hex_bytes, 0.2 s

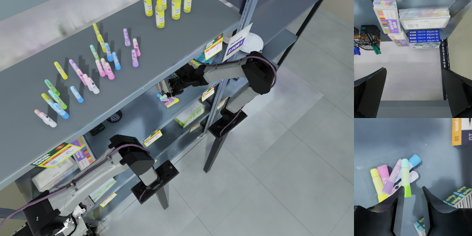R -45 884 649, -71 70 9, -36 -47 81, 26. L -379 735 127, -32 87 36, -77 -2 -64, 87. Camera 967, 0 87 49, 100 0 0

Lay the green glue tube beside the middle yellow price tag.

7DE8058428357E0807B41800800800800800800000
